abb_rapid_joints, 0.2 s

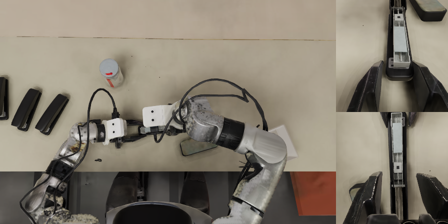R joints -85 -44 70 -12 36 60 54, 249 -29 69, -10 27 -96, 99 12 -7, 39. L joints -18 43 -27 8 -24 -5 -57, 235 48 9, 14 -91 -38, -99 -15 0, 29. Camera 153 -2 855, 16 -3 -99, 3 -100 3
T_ROB_R: MoveAbsJ [-85.4,-44.4,69.6,-12.3,36.4,60.4,54.2], vmax, fine, tool0;
T_ROB_R: g_MoveTo 38.5;
T_ROB_L: MoveAbsJ [-18.4,43.1,-27.4,8.3,-24.2,-5.2,-56.9], vmax, fine, tool0;
T_ROB_L: g_MoveTo 28.9;

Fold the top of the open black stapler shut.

T_ROB_R: MoveAbsJ [-79.0,-54.3,67.0,-13.7,35.1,45.2,56.8], vmax, fine, tool0;
T_ROB_R: g_MoveTo 39.2;
T_ROB_L: g_MoveTo 0.0;
